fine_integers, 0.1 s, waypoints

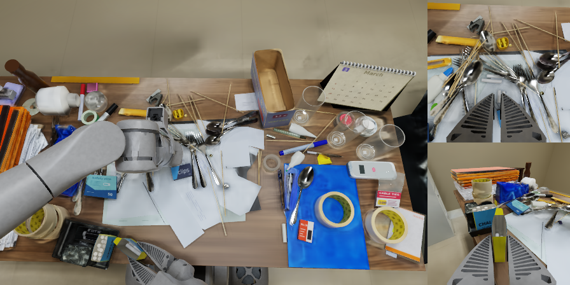R 381 125 48, 44 77 -47, 86 -50 0, 30. L 643 63 53, 26 1 -97, 4 -100 0, 13. Camera 404 -78 812, 34 2 -94, 3 -100 -1
38076,12526,4818,-20120,-11557,-12105,2999,64305,6283,5344,-31059,-663,-4092,1308

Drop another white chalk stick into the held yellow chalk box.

38080,12479,4830,-20240,-11515,-12083,2918,64486,6299,4750,-31037,-678,-4129,1480
